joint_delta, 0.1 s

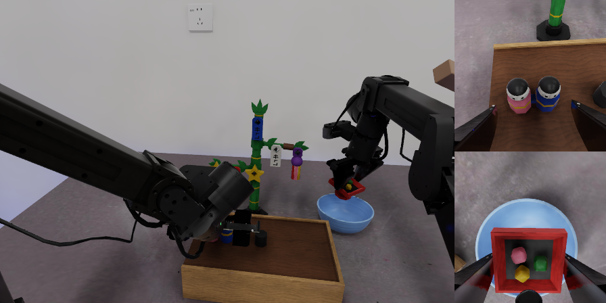R joints 9 142 147 -81 -7 -31, 515 -206 120, 19 14 -97, 64 -77 1, 62. L joints -54 85 48 -16 -38 -40, 295 79 114, 76 -2 -65, -1 -100 2, 67. Camera -195 -17 478, 92 14 -38, 15 -99 0

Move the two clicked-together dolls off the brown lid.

R501497500504491495490 L499504501499492503499
